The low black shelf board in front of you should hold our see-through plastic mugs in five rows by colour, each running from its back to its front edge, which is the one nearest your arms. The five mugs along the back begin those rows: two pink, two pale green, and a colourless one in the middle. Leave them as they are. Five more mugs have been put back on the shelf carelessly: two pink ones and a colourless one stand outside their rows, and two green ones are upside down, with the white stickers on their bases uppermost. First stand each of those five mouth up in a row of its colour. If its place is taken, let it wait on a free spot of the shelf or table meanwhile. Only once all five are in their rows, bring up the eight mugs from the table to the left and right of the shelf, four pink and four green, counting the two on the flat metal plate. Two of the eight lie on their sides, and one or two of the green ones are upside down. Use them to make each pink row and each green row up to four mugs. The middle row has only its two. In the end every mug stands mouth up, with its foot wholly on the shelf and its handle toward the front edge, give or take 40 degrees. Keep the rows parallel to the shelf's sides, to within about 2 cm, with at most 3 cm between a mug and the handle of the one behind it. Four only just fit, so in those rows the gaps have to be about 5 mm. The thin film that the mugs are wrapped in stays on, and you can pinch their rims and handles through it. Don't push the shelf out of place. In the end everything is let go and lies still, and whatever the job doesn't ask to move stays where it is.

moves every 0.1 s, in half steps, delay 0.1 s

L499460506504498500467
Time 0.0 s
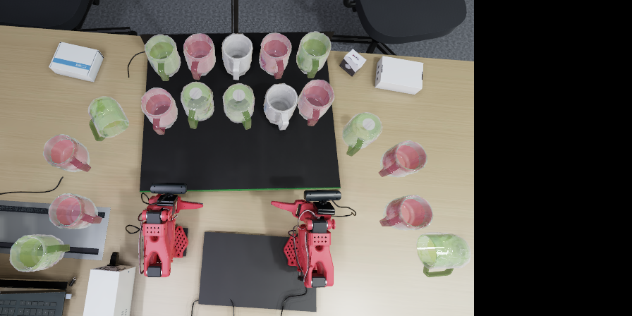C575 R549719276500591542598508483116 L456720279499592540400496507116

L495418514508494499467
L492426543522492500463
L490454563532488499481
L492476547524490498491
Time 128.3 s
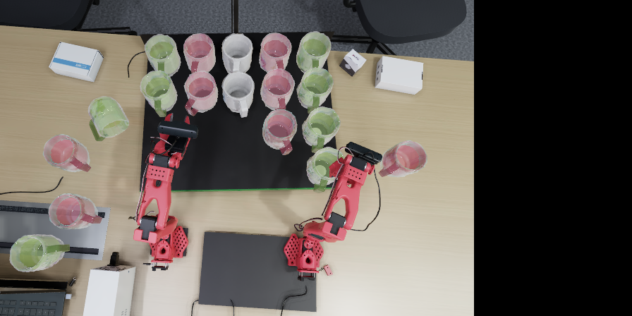C575 R570710288499600496443503582020 L467686326514553584599501483035

R502452504533500485500
R502456502529500487500
R504454504531500485500
R507452505531502485500
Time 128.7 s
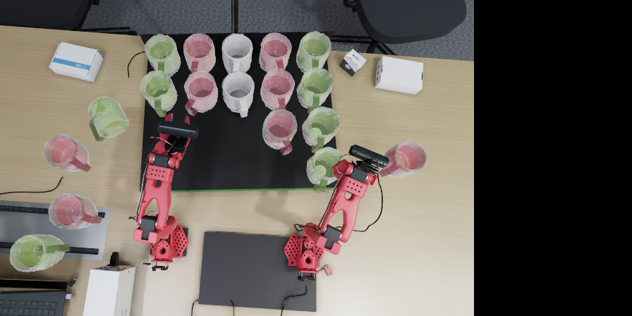C575 R571700289509598518443490581020 L467686326514553584599501483035

R525460512529500483500
R544472518524498480500
R560492517522498476507
R568508518522498472507
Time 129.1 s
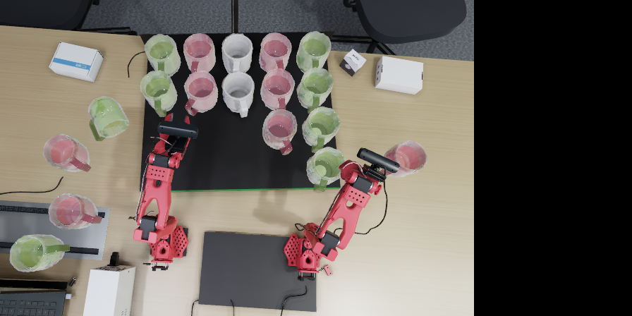C575 R576693292520591536440482578021 L467686326514553584599501483035

R571522510515500470509
R571522506513500471505
R540514498507500483500
R536516495503500486500
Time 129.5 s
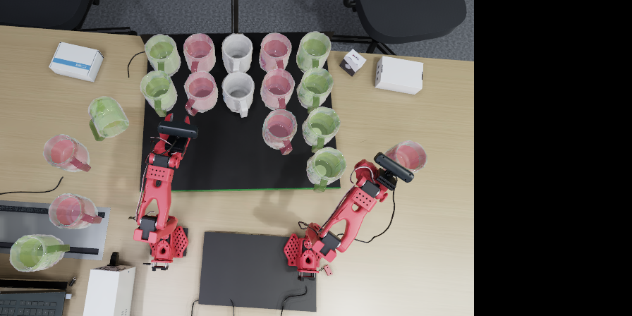C575 R590696295537579548435485575030 L467686326514553584599501483035

R546518496504500480500
R546518494504502480500
R524514496501502490500
R520512494499502492507
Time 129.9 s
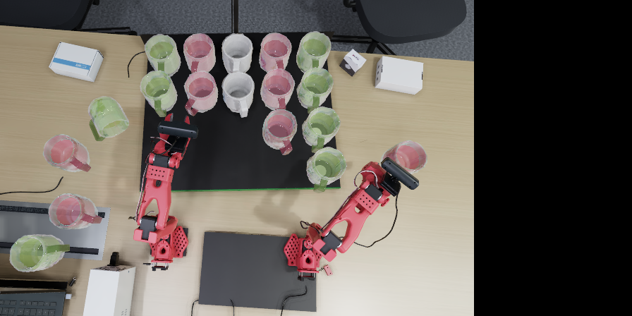C575 R597697295548571551434491574030 L467686326514553584599501483035

R524512494499502490507
R525512490499502492505
R519510492499502492500
R518510494499502494500
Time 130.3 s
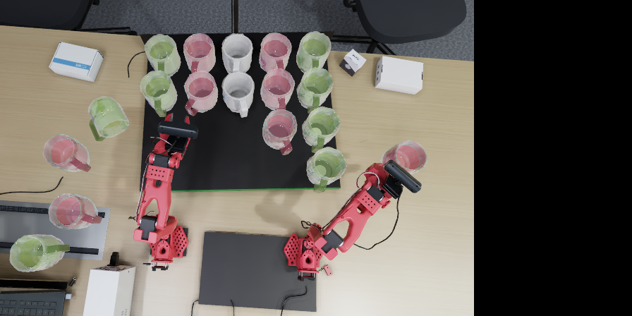C575 R602698295553567552434494575036 L467686326514553584599501483035

R516512495497502494500
R515508493497500494500
R515510493497502494500
R511508493
